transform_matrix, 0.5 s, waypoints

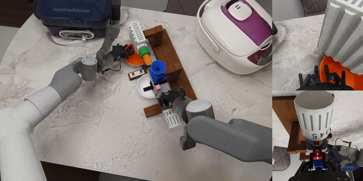R 408 -41 235, 46 24 -85, -47 88 -1, 18. L 663 147 46, 74 -43 -52, -40 -90 18, 15. Camera 178 29 949, 30 5 -95, 16 -99 0
right matrix: -0.750 -0.473 0.462 0.408 -0.409 0.881 0.238 -0.041 -0.520 -0.011 -0.854 0.235; gripper: 0.018
left matrix: 0.547 -0.397 0.737 0.663 -0.073 -0.900 -0.430 0.147 0.834 0.181 -0.521 0.046; gripper: 0.015

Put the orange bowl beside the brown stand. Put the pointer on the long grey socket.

right matrix: -0.761 -0.472 0.445 0.411 -0.407 0.882 0.238 -0.041 -0.505 0.001 -0.863 0.226; gripper: 0.000
left matrix: 0.547 -0.396 0.738 0.663 -0.074 -0.900 -0.429 0.148 0.834 0.180 -0.521 0.046; gripper: 0.016
